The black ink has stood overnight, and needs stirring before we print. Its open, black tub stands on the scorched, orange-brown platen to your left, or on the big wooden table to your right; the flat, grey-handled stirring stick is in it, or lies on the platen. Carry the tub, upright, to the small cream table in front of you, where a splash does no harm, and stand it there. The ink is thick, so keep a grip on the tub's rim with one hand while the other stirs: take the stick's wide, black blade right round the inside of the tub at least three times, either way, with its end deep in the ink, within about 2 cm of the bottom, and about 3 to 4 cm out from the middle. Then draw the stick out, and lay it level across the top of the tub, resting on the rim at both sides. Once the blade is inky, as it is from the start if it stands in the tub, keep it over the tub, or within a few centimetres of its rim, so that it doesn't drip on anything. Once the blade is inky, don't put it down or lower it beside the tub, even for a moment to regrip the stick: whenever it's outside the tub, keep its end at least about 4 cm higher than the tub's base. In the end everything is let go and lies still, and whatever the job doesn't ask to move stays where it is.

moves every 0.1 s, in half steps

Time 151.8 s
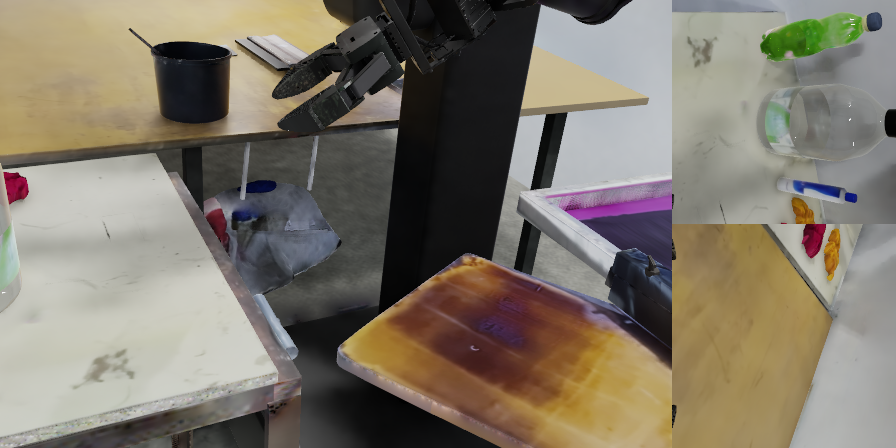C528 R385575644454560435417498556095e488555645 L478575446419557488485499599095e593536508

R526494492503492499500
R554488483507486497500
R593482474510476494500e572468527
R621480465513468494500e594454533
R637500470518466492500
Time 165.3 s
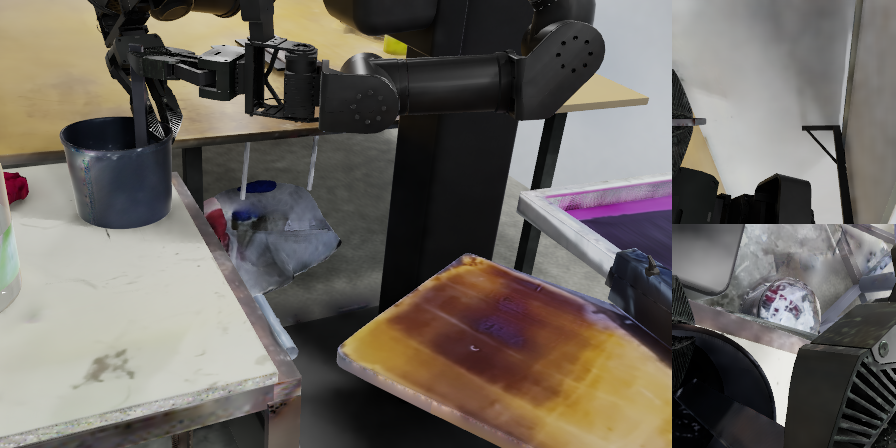C528 R438611513541576449424498435007e458564616 L426574507405500530530499595005e573557489

hold
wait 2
L489498522499500497496
L481498544
L463492550
L451496539
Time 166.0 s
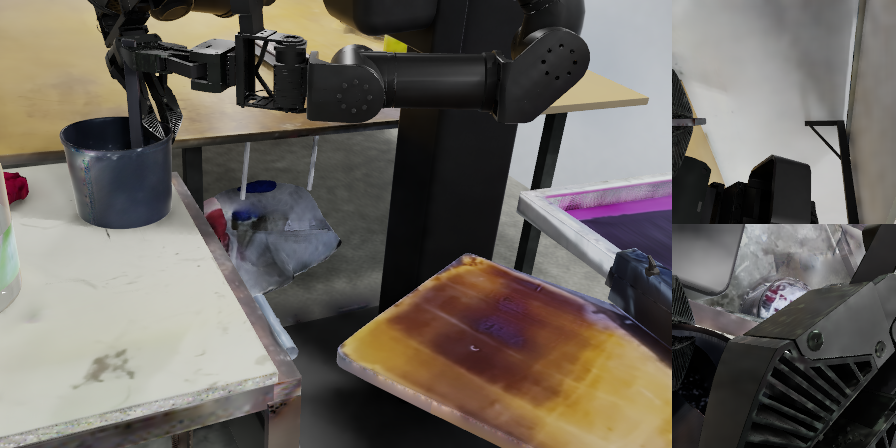C528 R438611513541576449424498435007e458564616 L422575512404501530530499596005e570560491

Re489494507 L442498515
Re486494508 L440498499e442526480
L447498476e450518466
L457498463
L478500447
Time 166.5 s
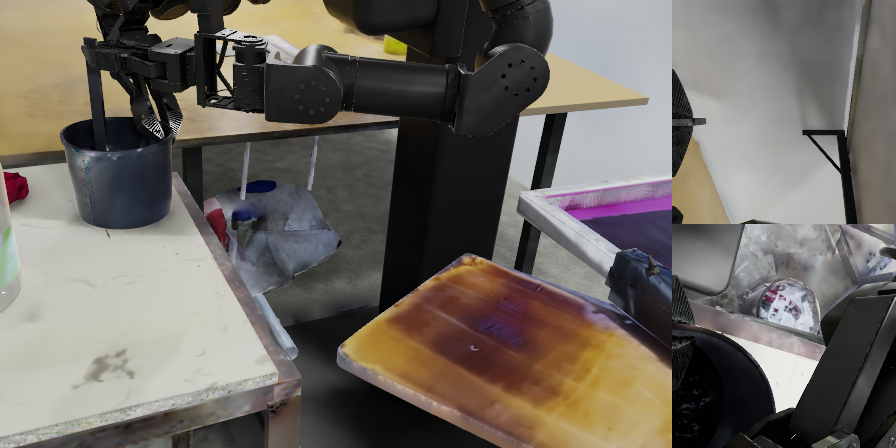C528 R438611512541576449424498435007e457563617 L409574509405501530530499595005e558565488

L495500439
L519504441
L533502448
L549504469
L558502485
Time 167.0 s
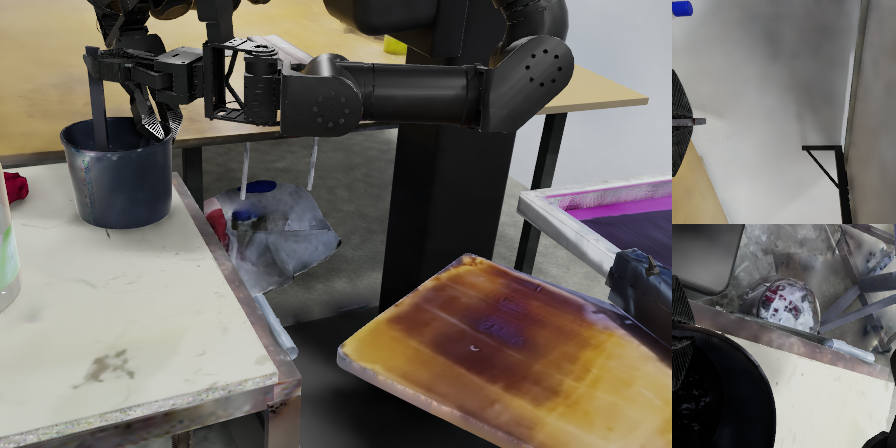C528 R438611512541576449424498435007e456563617 L416574497404500530530499596005e563562483

L561504511
L556506527
Re490494508 L541506545
Re490494508 L529504557
L506500564
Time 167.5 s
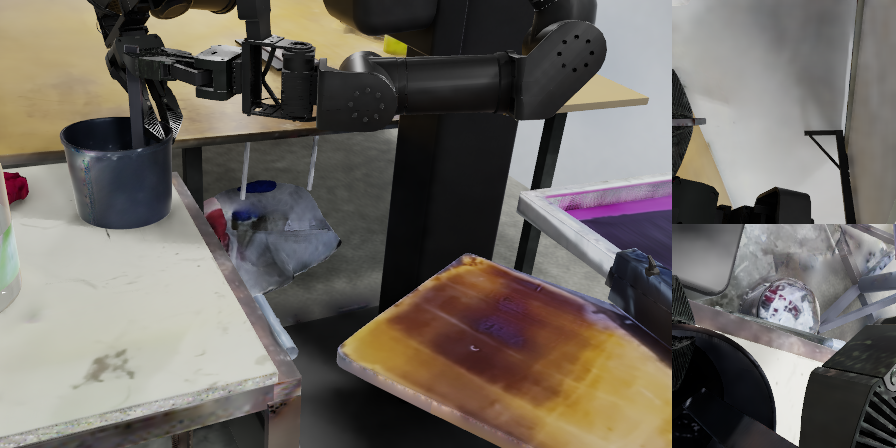C528 R438611512541576449424498435007e455562618 L426574505404501529529500596005e572558486

L485500564
L465498551
L451496539
L442496515
L438496498
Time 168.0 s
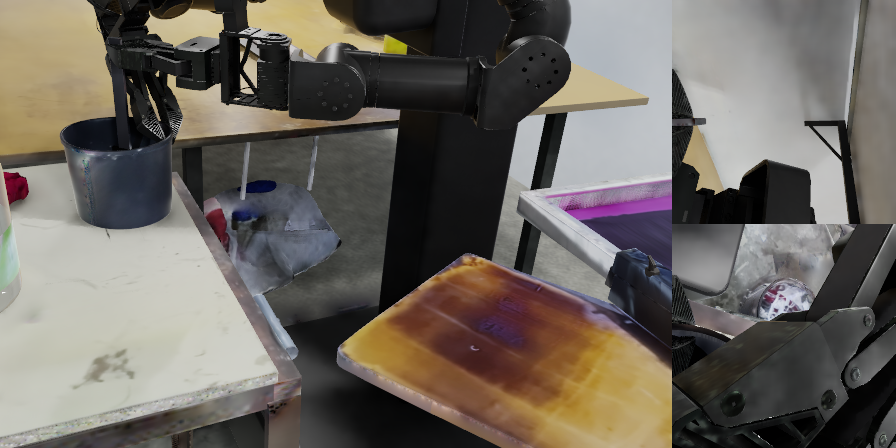C528 R438611512541576449424498435007e455562618 L415574514404501530530499596005e564563490

L447498476
L458498461e458512466
L477500445e478502459
L492500439
L518502443
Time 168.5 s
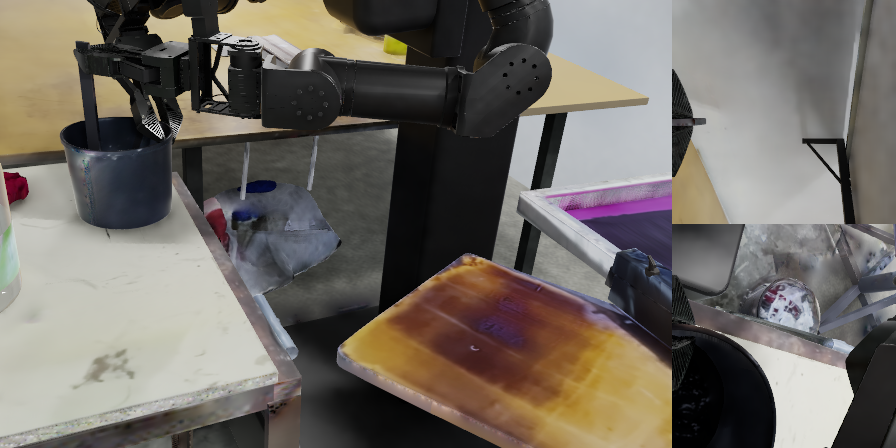C528 R438611512541576449424498435007e455562618 L409574504405501530530499595005e557565485

L535502449
L551506470
L558504485
L559504510
L556504527
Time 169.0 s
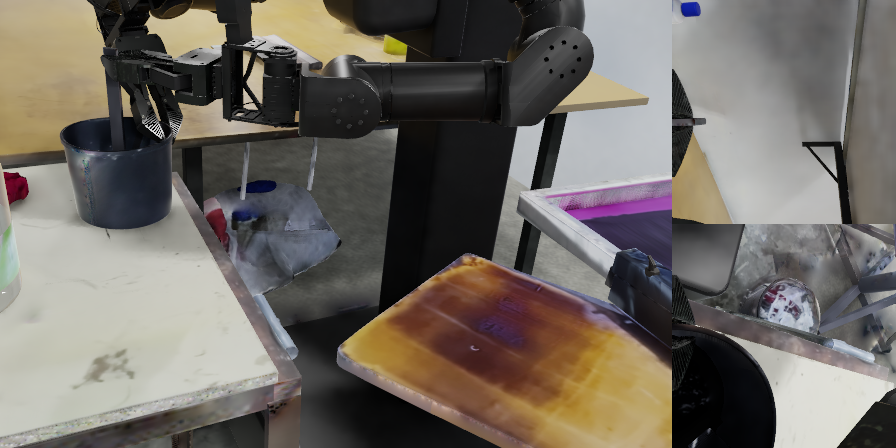C528 R438611512541576449424498435007e455562618 L420574497404500530530499596005e567559482

L542504546
L527504556
L504500563
L485500564
L465498551
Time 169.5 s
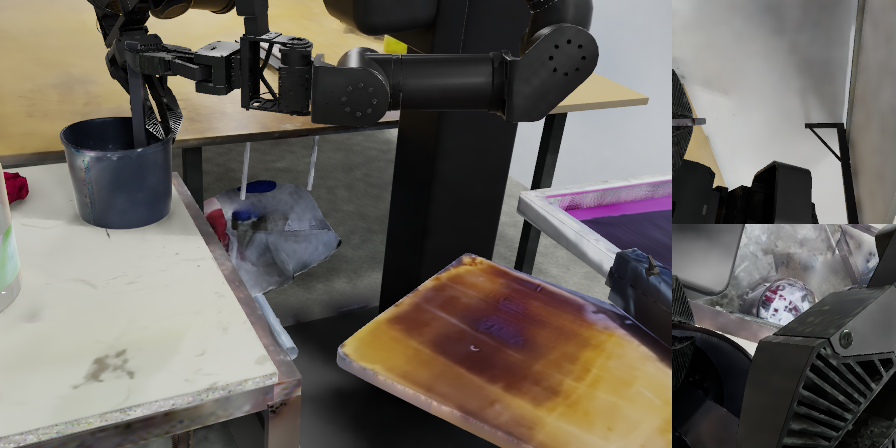C528 R438611512541576449424498435007e455562618 L424575510404501529529500596005e571558487

L451496539
L442496515
L440498499
L447498476
L458498461
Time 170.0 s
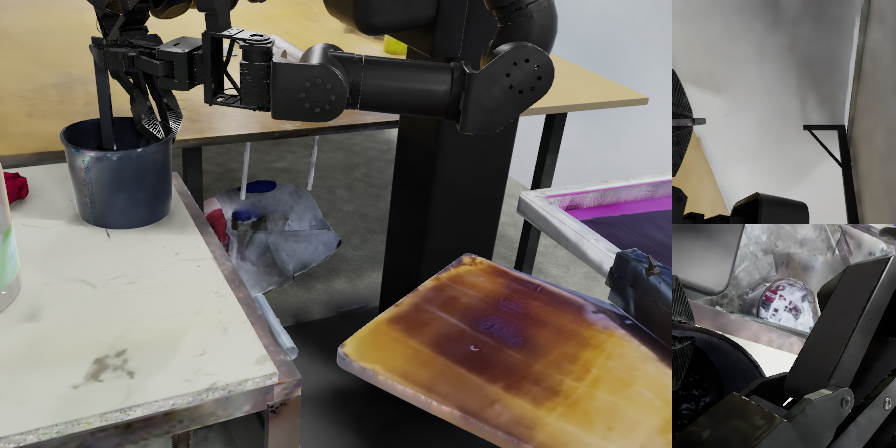C528 R438611512541576449424498435007e455562618 L410574511405501530530499595005e559564488

L477498445
L493500438e492496463
L516504442e514486464
L534502450
L551504470
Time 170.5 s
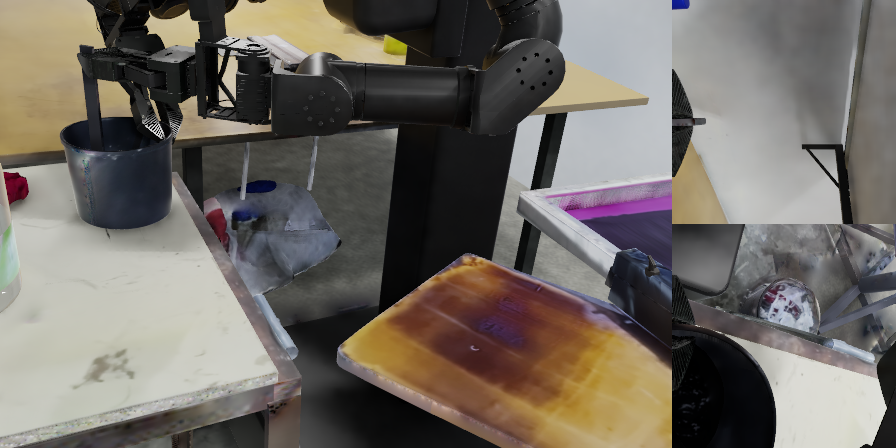C528 R438611512541576449424498435007e455562618 L413574498405500530530499595005e561563482

L559504484
L559506510
L556504527
L542504546
L529504557
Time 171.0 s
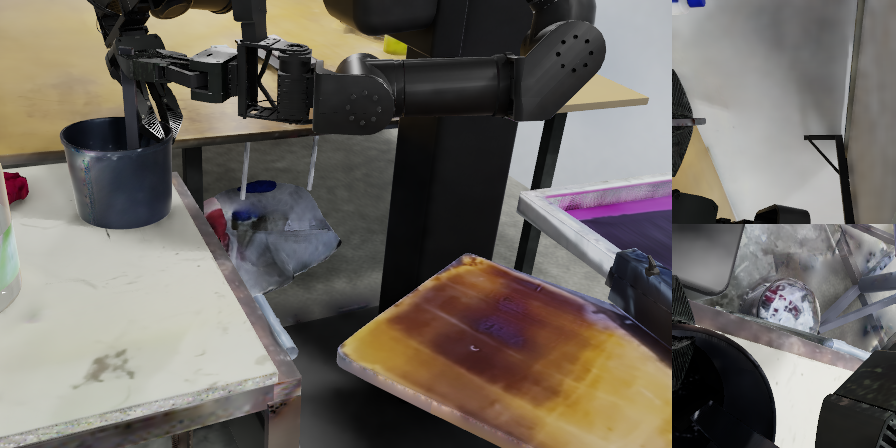C528 R438611512541576449424498435007e455562618 L424574501404501529529500596005e571557484

L503500565
L485500564
L466496550
L451496539
L442498515
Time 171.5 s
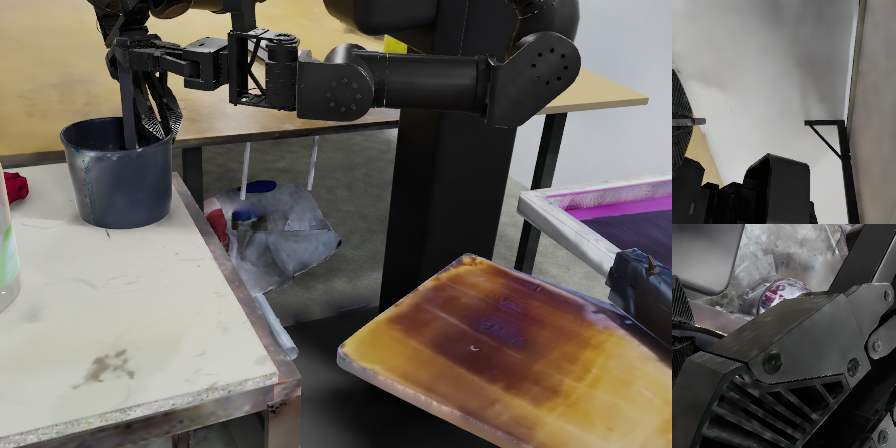C528 R438611512541576449424498435007e455562618 L420574514404501530530499596005e567561489

L440498499
L447498476
L456496460
R500500504502500501534 L476496451509500496496
R500500504502500501534 L493492454520500493496
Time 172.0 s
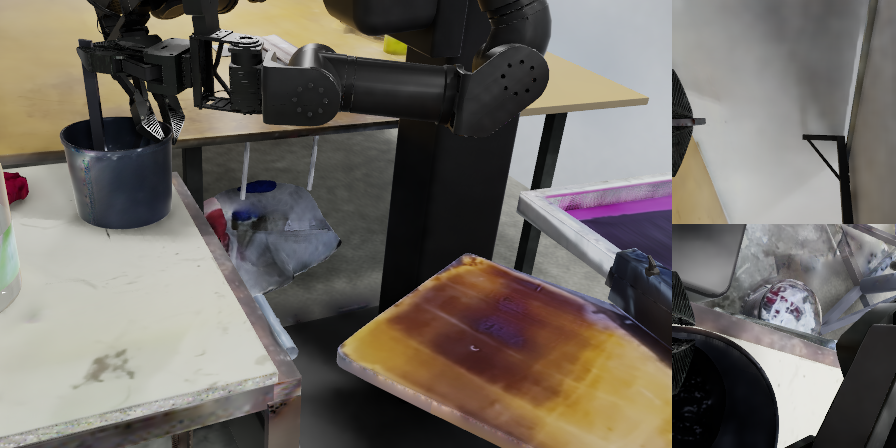C528 R438611513541576450424499435020e455562618 L409574507405501530530493595005e557565487

R496494502500500500528 L502492438535500488496e501496475
R492488502497500501511 L503496420546500485496e500494472
R485476510492508498500 L504498414547500484496
R481466517487516495500 L505502417548498482496
R474452531481528489500 L500506418547498484496
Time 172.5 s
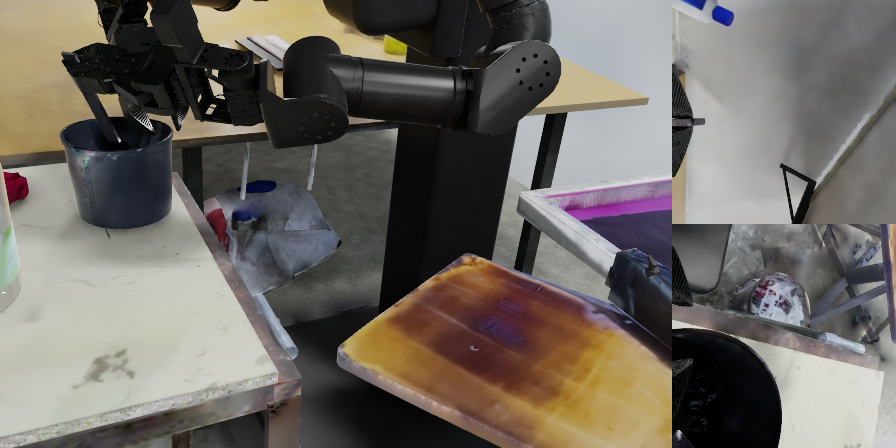C528 R436606515540571443419498441040e459562623 L410573489405501531526449582005e555565482

R470440543477534484500 L494512420547500484496
R476444565476538486500 L483516423549500485496
R485452580477540488500 L478516424549498485496
R505466601480542490500 L479520434550498483496
R514474613482544491500 L479520441550498483496
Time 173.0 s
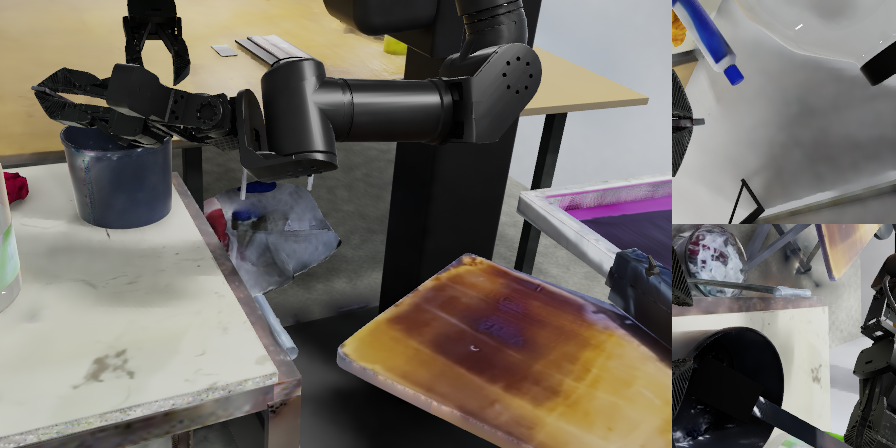C528 R432593533523552418404498472040e482559639 L406578472405501532515414549005e546566477

R519484597485536494500 L486530461551500484496
R515492576491528495500 L492540479550500486496e470500487
R509494540495514497500 L503564514547500484496e487504506
R502496513 L515584546545502483496
R497496501 L515572553536502486496
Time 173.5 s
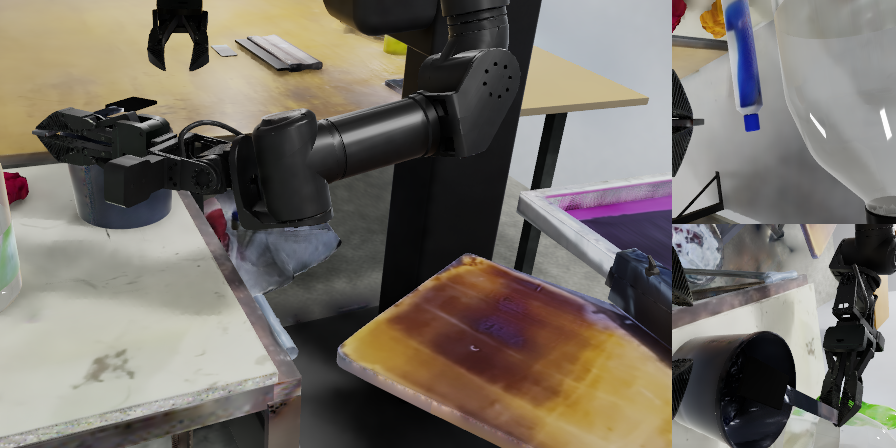C528 R435592545512547412401500487040e502552645 L406591472405500532502400508005e540567478

R496496500 L514556543524500491496
R496496500e495496509 L507526523514500497496
R496494500e495496509 L505512512e507498492
Le505496487
R498496499 L501502505
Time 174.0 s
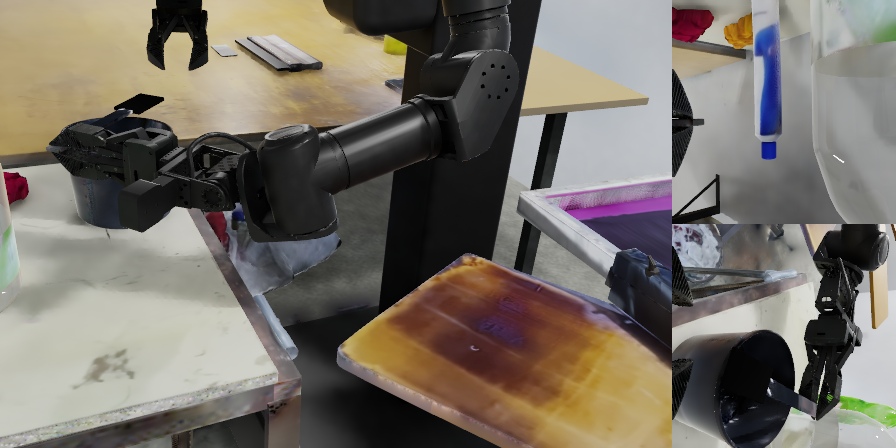C528 R435592545511546412401500487040e502552646 L408596476405500531499400499005e541568480

L501500503
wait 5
L499510502
L499520502
L500524500
L501518498
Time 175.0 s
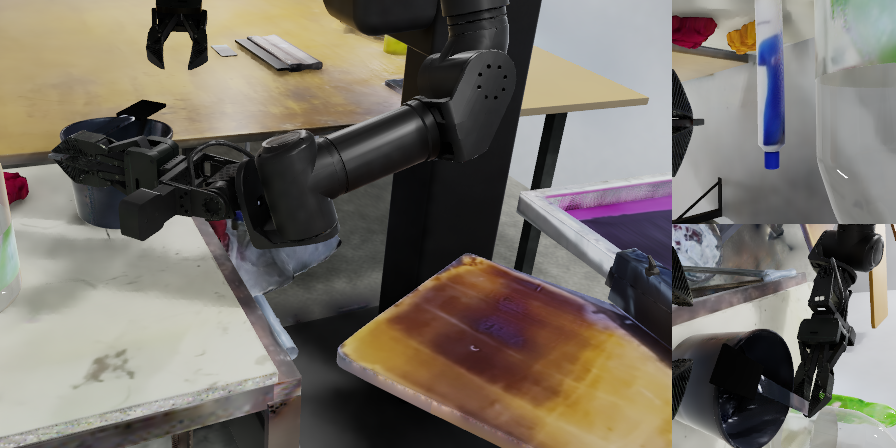C528 R435591545511546412401500487040e502552646 L408599477405500532500400499005e540568479

L499512497e503494483
L498510499e504494481
L501508503
hold
hold
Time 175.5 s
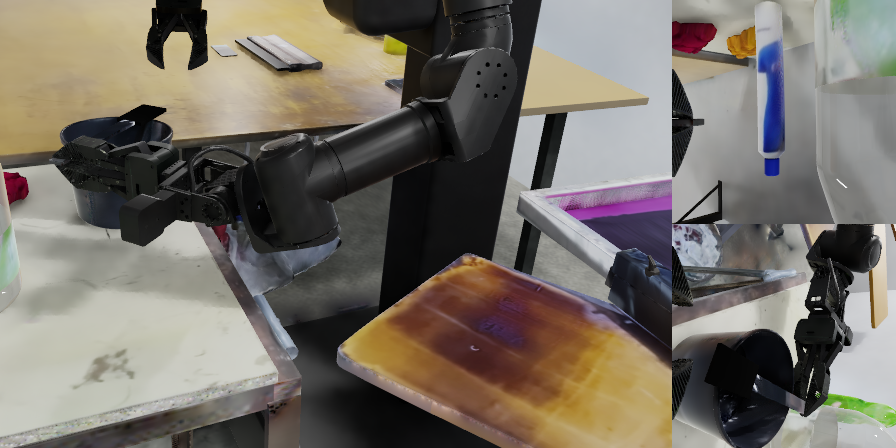C528 R435591545511546412401500487040e502552646 L408601477405500532500400499005e540567477

hold
L500500500500500500528
L500500500500500500528
L500500500500500500522
L500500500500500500509
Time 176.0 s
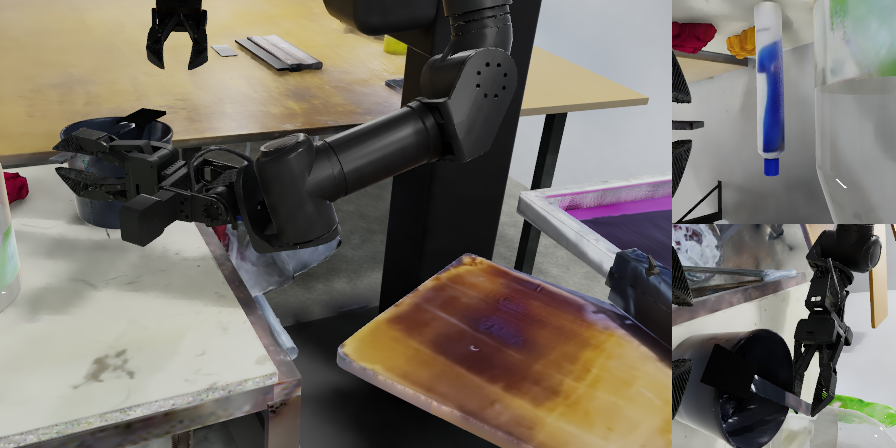C528 R435591545511546412401500487040e502552646 L408601477405500532500400499029e541567477

hold
hold
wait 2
L517500494
L535500488
L564502478
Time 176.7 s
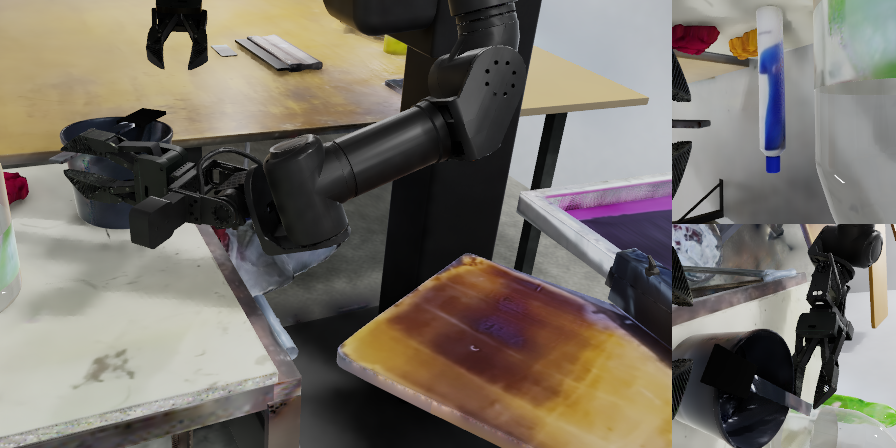C528 R435591545511546412401500487040e502552646 L412600475405500532500400499031e544566476

L582502472
L573504476
L554504483
L527500493
L509500496
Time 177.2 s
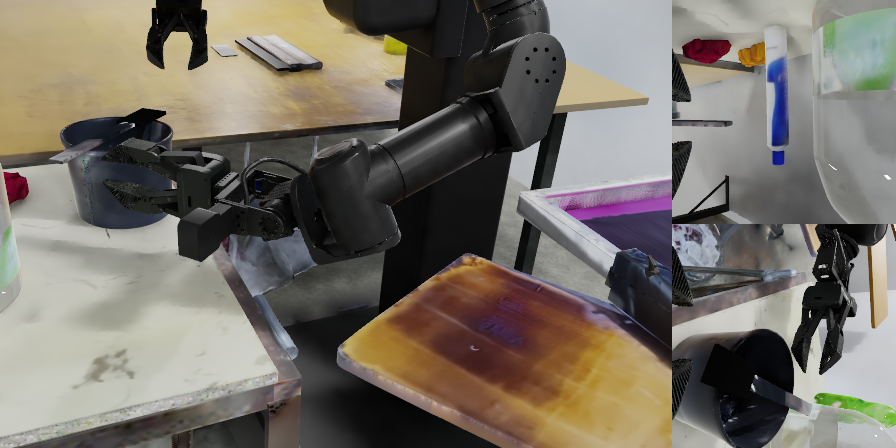C528 R435591545511546412401500487040e502552646 L425601471405500532499400499031e554563474

hold
hold
hold
hold
hold
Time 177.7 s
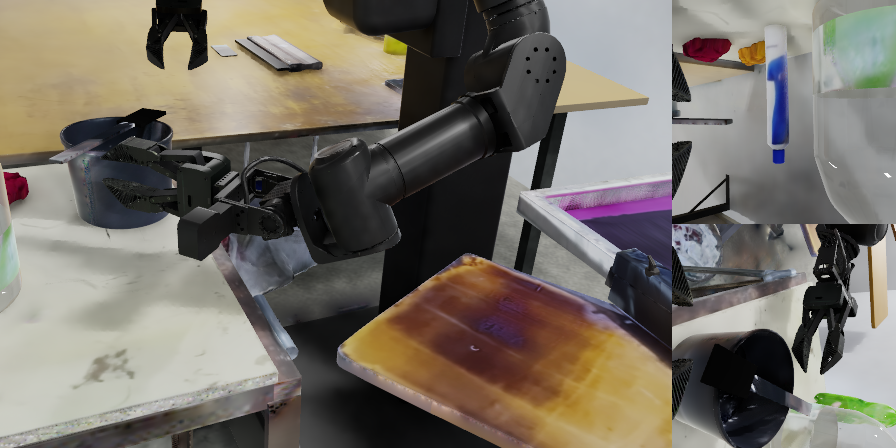C528 R435591545511546412401500487040e502552646 L425600471405500532500400499031e554563474

hold
hold
hold
hold
hold
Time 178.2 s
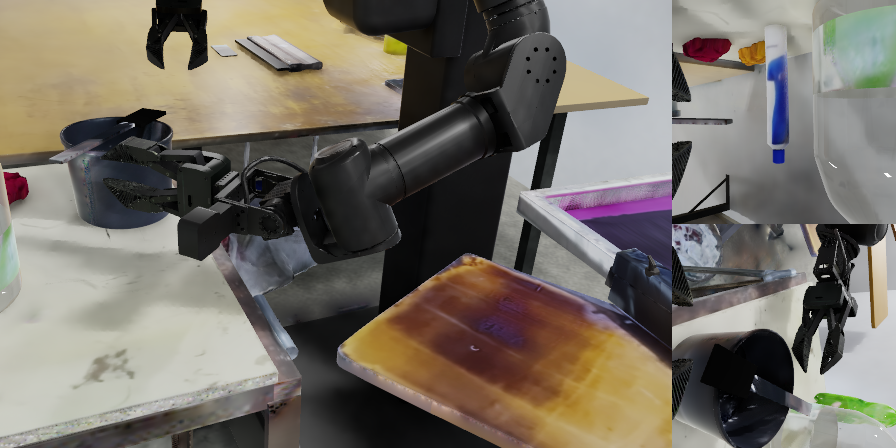C528 R435591545511546412401500487040e502552646 L425600471405500532500400499031e554563474

hold
hold
hold
hold
hold
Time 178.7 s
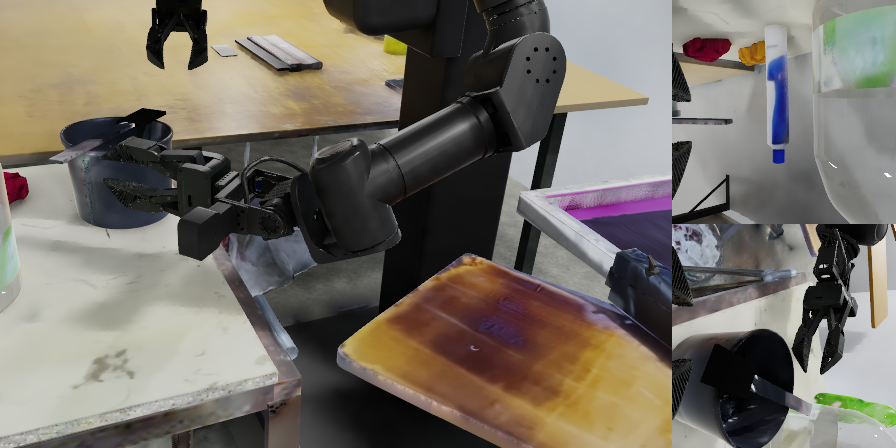C528 R435591545511546412401500487040e502552646 L425600471405500532500400499031e554563474

done
